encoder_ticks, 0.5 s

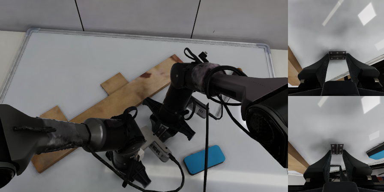R joints 32 123 -77 21 56 56, 272 -56 25, -28 21 -94, -61 -79 1, 32. L joints -58 115 -60 0 45 -15, 167 38 23, -7 7 -99, -69 -72 0, 48. Camera 10 -23 704, 49 3 -87, 6 -100 0
2415,3453,1174,2289,2684,2688,32,1392,3352,1364,2051,2563,1877,48

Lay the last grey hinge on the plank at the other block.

2416,3406,1150,2274,2749,2718,25,1390,3298,1341,2051,2648,1874,41
